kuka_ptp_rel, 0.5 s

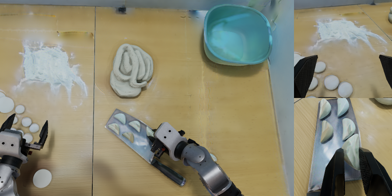R joints -12 -55 15 -29 41 48 20, 254 -112 53, 46 56 -69, 77 -64 -1, 16. L joints 2 12 27 -24 -5 32 -38, 297 221 79, 92 -22 -32, -23 -97 1, 82. Camera 168 24 839, 24 -15 -96, -4 -99 15

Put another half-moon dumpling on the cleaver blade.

R: PTP_REL {A1 0.28, A2 3.93, A3 6.21, A4 8.59, A5 -7.57, A6 -8.66, A7 2.10}
R: GRIP(14.3)
